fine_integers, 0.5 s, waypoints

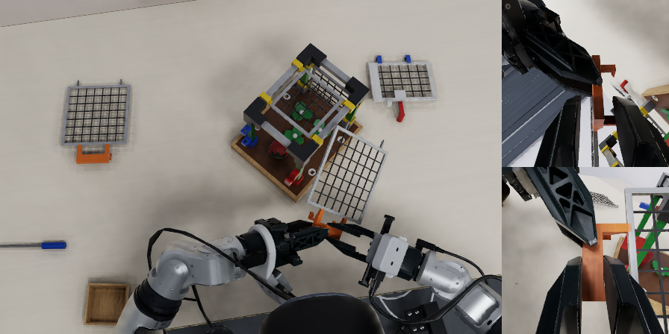R 215 -72 117, 48 86 -16, 87 -44 23, 15. L 219 -48 127, 24 -88 -41, 45 47 -76, 24. Camera 81 62 938, 29 -2 -96, -8 -100 0
21493,-7236,11734,-16469,-12407,-16047,1460,21926,-4820,12673,3754,22811,-13682,2410

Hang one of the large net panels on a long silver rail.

21482,-7227,11717,-16480,-12380,-16046,0,22020,-4817,12549,3749,22815,-13684,0
